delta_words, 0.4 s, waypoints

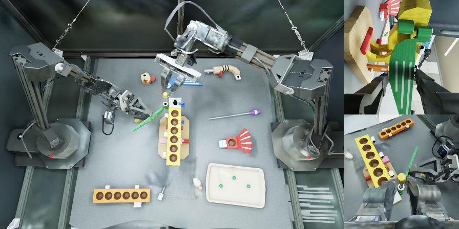R -22 616 283, -38 71 -60, -86 -2 51, 13. L -89 729 240, 81 1 -59, 5 -100 6, 37. Camera 828, 0 95 32, 100 0 0

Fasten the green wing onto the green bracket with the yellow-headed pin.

R right 1 down 8 near 1 tipaway 0 close 13 L right 4 down 6 away 3 tipaway 0 close 37
